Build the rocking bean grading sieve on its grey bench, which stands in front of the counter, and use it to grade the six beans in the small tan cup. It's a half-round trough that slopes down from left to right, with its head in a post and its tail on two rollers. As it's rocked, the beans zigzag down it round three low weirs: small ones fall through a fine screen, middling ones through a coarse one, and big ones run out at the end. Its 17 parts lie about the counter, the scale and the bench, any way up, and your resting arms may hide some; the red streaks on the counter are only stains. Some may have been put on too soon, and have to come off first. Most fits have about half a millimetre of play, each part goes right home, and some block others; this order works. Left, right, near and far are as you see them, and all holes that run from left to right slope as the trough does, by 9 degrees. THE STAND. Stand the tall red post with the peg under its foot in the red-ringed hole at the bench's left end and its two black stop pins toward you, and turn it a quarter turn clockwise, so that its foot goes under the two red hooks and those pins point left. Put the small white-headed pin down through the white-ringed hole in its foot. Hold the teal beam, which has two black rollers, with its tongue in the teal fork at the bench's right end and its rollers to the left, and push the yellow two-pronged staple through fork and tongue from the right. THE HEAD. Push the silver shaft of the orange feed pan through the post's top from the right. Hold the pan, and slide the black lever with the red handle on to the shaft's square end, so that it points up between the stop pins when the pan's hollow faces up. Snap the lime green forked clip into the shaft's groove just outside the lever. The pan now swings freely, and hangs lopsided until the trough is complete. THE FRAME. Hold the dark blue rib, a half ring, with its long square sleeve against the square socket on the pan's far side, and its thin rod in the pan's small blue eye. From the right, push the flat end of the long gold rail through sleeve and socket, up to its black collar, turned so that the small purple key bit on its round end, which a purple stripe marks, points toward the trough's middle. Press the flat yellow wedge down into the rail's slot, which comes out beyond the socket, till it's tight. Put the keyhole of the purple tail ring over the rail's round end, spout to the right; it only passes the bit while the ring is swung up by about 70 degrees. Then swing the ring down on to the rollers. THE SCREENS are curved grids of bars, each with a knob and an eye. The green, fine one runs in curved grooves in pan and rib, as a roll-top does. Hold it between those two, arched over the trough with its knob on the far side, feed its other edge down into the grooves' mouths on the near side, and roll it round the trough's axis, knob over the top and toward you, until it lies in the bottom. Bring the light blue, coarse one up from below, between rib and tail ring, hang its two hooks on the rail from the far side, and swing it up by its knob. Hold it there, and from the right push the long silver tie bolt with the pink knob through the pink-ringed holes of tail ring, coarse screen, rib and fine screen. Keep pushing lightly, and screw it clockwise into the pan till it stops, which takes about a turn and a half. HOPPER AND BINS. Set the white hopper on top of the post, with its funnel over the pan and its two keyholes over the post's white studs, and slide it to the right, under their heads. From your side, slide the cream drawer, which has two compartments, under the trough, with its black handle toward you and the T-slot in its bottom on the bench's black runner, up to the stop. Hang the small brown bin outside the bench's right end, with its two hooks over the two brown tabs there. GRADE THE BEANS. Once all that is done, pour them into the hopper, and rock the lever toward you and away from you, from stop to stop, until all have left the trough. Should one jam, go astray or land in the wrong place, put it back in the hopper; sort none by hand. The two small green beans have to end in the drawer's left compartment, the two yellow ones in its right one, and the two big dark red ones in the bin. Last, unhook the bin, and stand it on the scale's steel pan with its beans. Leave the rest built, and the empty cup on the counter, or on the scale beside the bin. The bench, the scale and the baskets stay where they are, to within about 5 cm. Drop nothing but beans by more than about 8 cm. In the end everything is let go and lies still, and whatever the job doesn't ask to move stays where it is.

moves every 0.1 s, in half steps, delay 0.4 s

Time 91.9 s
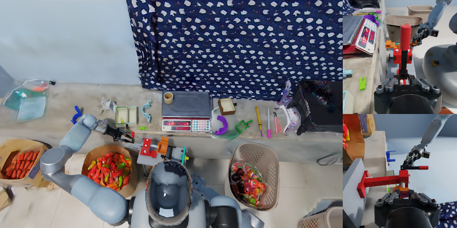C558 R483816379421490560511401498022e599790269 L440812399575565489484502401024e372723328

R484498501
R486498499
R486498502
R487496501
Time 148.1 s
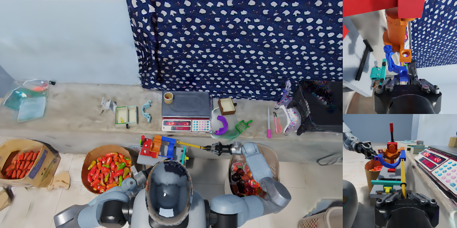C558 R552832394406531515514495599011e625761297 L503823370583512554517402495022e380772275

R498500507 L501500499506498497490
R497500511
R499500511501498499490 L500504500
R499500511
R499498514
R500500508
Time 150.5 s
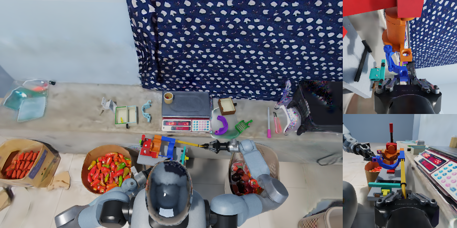C558 R548831397406531513513495599011e624762301 L503823370583510555516402493022e380773275

R486496505 L500502500
R484496503
R484496503
R486494505
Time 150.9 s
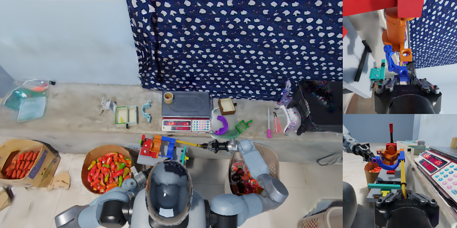C558 R547831397406531513512495599011e624761301 L503823370583510555516402493022e380773275

R484496503
R486496505
R486496505
R484494503
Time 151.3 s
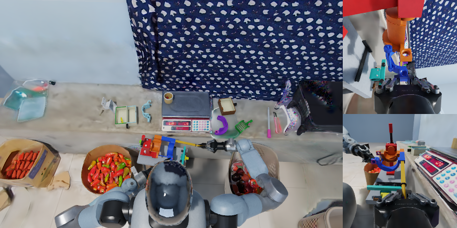C558 R544830397406531513513495599011e624762301 L503823370583510555516402493022e380773275

R484496503
R486496505
R486496505
R487496504
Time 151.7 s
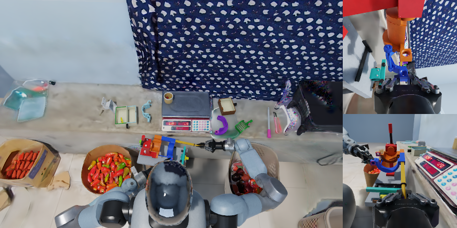C558 R541830398406531513512495599011e623762302 L503823370583510555516402493022e380773275

R486494502
R484494503
R486496505
R486496505
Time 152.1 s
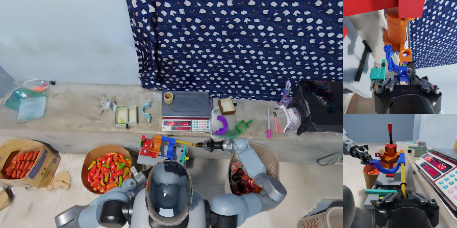C558 R539830398406531513512495599011e623762302 L503823370583510555516402493022e380773275

R484494503
R487494504
R486496505
R484496503
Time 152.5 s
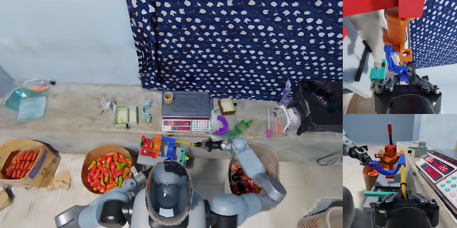C558 R536829399406531513512495599011e622763303 L503823370583510555516402493022e380773275

R484494503
R487494504
R484494503
R484496503
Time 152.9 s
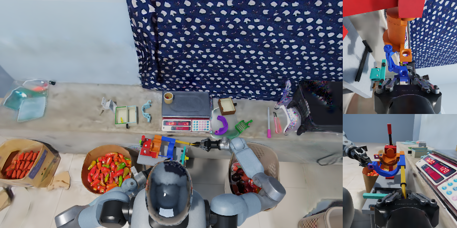C558 R534829399406531513512495599011e622763303 L503823370583510555516402493022e380773275

R484496503
R486496505
R489496502
R494496503
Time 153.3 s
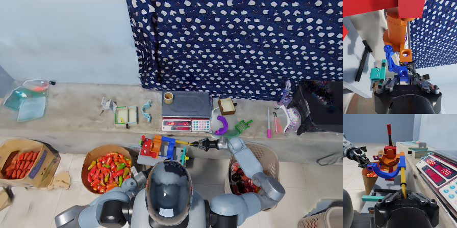C558 R531828400406531513513495599011e622763303 L503823370583510555516402493022e380773275

R499496501
hold
hold
hold
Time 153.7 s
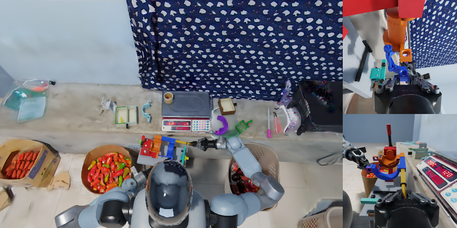C558 R529828400406531513512495599011e621764304 L503823370583510555516402493022e380773275

R493498504
R488496505501498499490
R486496505
R486496505
R483498502
R486496502
R486496502
R484498503
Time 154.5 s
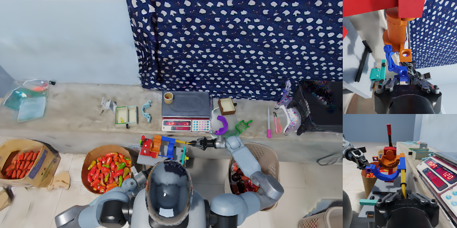C558 R527827401406532513512495599011e621764305 L503823370583510555516402493022e380773275

R481498503
R484498503
R484496503
R486496502
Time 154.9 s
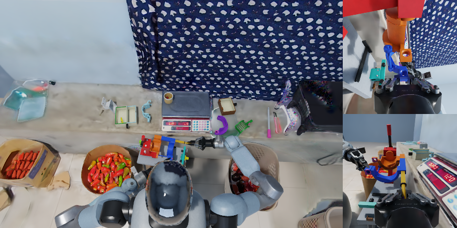C558 R524827401406532513512495599011e620764305 L503823370583510555516402493022e380773275

R486498502501500501490
R484498503
R486498502
R486496502
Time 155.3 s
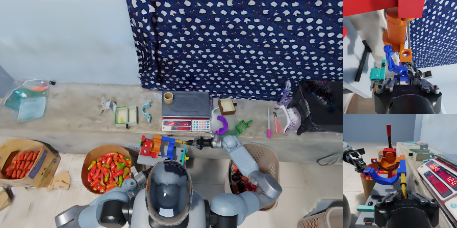C558 R521826401406532513512495599011e619765306 L503823370583510555516402493022e380773275

R483496502
R484496503
R484496503
R483496505
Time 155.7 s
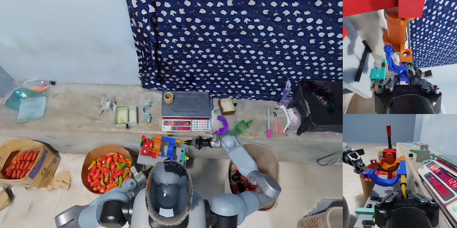C558 R519826402406532513512494599011e619766307 L503823370583510555516402493022e380773275

R484496503
R484496503
R484496503
R484496503
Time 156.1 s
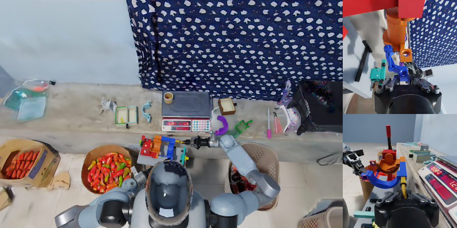C558 R517826402406531513512494599011e618766307 L503823370583510555516402493022e380773275

R484496503
R484496503
R486496502
R484496503
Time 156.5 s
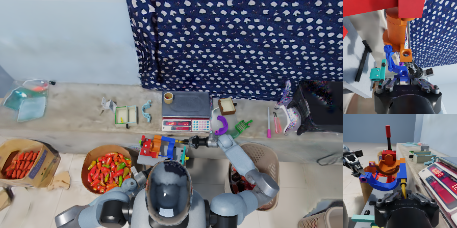C558 R514825403406531513512494599011e617767308 L503823370583510555516402493022e380773275

R484496503
R484496503
R491498502e495510497
R496498501e496508496
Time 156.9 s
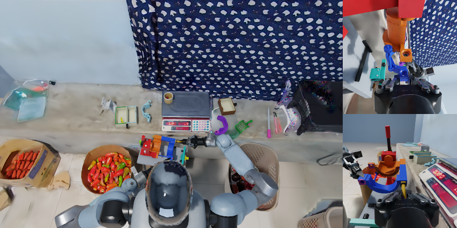C558 R511825403406531513512494599011e617767309 L503823370583510555516402493022e380773275

hold
hold
hold
L500502500500500500514
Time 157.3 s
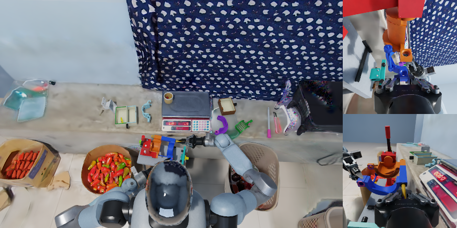C558 R510824403406532513511494599011e616768309 L503823370583510555516402493022e380773275

L500502500500500500511
L500500500500500500509
hold
hold
hold
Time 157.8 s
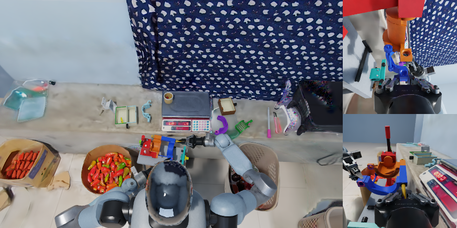C558 R509825403406532513512494599011e616769309 L503823370583510555516402493026e380773275

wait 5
L475498484501502501500
L449498467
L456502472501500504500
L456502483511506512495
L442498490522514518495
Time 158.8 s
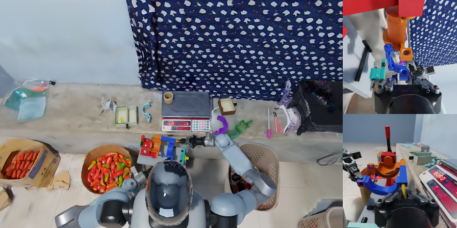C558 R509824403406531513512494599011e616769309 L502823369583509555516402493032e380772275

L433506503526516525500
L443508508526514525500
L448502517526516525500e481466515
L450502516523518525500
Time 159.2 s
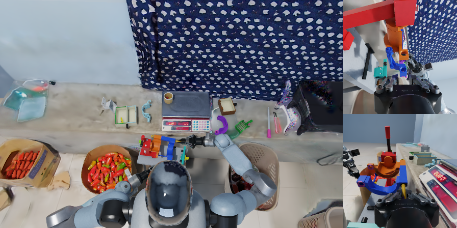C558 R509824403406531513512494599011e616769309 L493823365584511552521403486030e374764274

L449498521523518525500
L452498521521520527500
L453496526520522525500
L455494527520524525500
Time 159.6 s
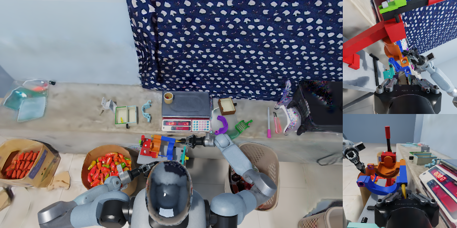C558 R509824403406531513512494599011e616769309 L481824366588518544535413465028e368755278

L456492529518522526500
L456490529518522526500
L457490527517524525500
L457490530516524526500
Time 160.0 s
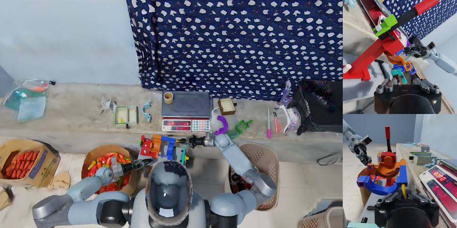C558 R509824403406531513512494599011e615769309 L471824370590528533543427447028e365748283

L458488535517524525500
L461486535517524525500
L461490535517524525500
L464488532517526522500
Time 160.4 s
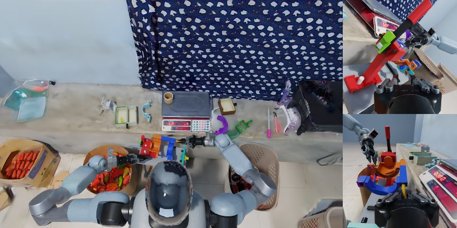C558 R509824403406531513512494599011e615769309 L462824374588542521544443431028e364744288

L466490534516526524500
L465490536516524524500
L482490524511514512500
L483492520509512510500
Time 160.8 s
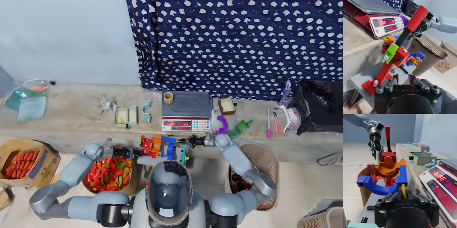C558 R509824403406531513512494599011e615769309 L453822380582556511538460417028e364744293

L479500516508516515500
L480492523509516513500
L489494515505508506500
L492496512504506504500
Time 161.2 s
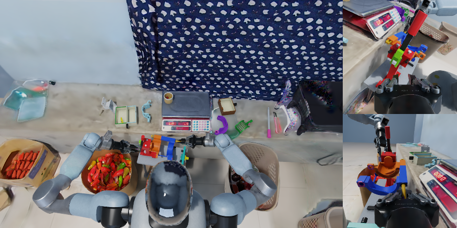C558 R509824403406531513512494599011e615769309 L447820386575566505530473409028e366746299

L491500508504510507500
L491496511507510507500
L489496512507508507500
L488498511505508509500
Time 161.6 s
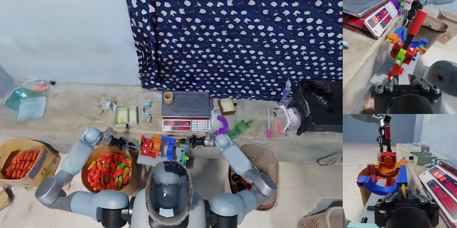C558 R509824403406531513512494599011e615769309 L444819389570571502523479405028e367747303

L491496511504510507500
L495498507503506503500
L498498504
hold
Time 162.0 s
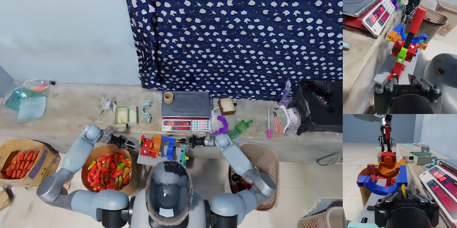C558 R509824403406531513512494599011e615769309 L442819391566575500518484403028e368747305

hold
hold
L485500511507512510500
L472496523512524519500
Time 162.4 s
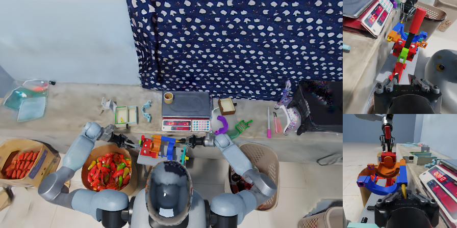C558 R509824403406531513512494599011e615769309 L441818393564577499515487402028e368747308

L474488537516526521500
L472488538516526521500
L471490534516528521500e509476543
L471490537516528521500e508468541
L468492537516528524500
L473490535516528521500
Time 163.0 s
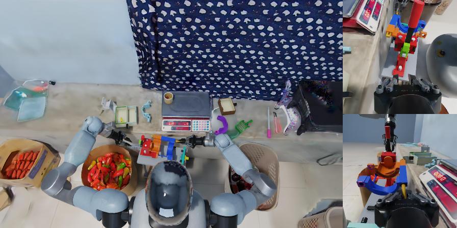C558 R509824403406531513512494599011e615769309 L435818397553585496500496400028e370747313

L475490535515530519500
L473492535513530521500e509470535
L478492538515530519500e508462533
L472492538516530521500
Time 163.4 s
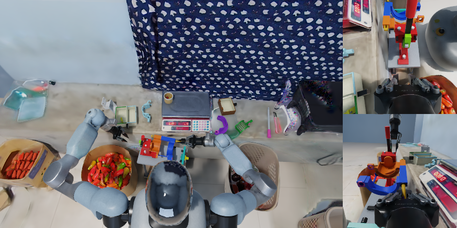C558 R509824403406531513512494599011e615769309 L429816404538592497479506402028e372743321

L478494541515530519500
L482496540513530518500
L485496543513530518500e513470529
L483496544513532518500e510462529
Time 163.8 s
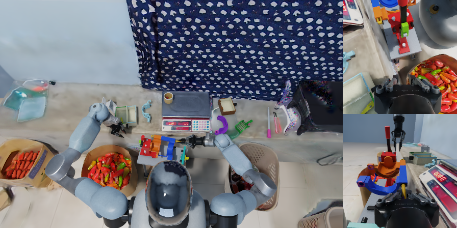C558 R509824403406531513512494599011e615769309 L423815412524597500456511411028e375738328

L482496546515532519500
L485498546515532516500
L489498545515532514500
L489498548515532514500e509474519
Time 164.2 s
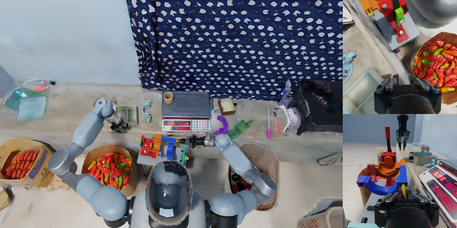C558 R509824403406531513512494599011e615769309 L420814421512599506435512425028e377735333

L491500543512530513500e508470517
L488498538511524512500
L491498529511518509500
L495500515505510506500
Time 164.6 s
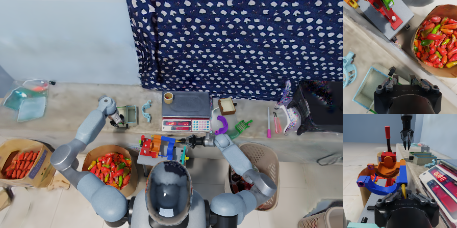C558 R509824403406531513512494599011e615769309 L418813430503599516418511444028e379732337

L499500511503510503500
L499500517504512504500e504480507
L496498517505510506500e503476506
L493498517505510506500
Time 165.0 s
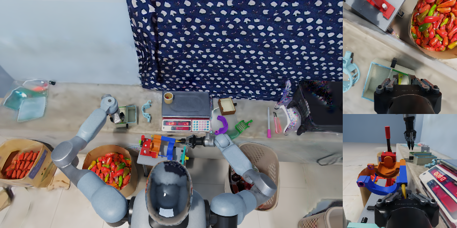C558 R509824403406531513512494599011e615769309 L416813437498597523409508458028e380729339

L498498515504510504500
L498500515504510504500
L499498511504508502500
L498500504e499486501
